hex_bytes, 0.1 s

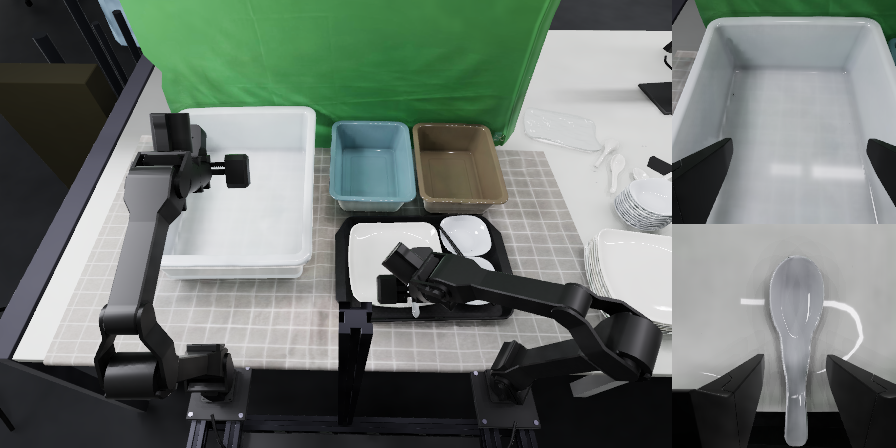R 178 813 375, -1 91 41, 100 0 3, 40. L -258 572 531, -3 66 75, 100 0 3, 86. Camera 863, 0 82 57, 100 0 0

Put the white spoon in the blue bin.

7FE802817800800800895800800800800800800000
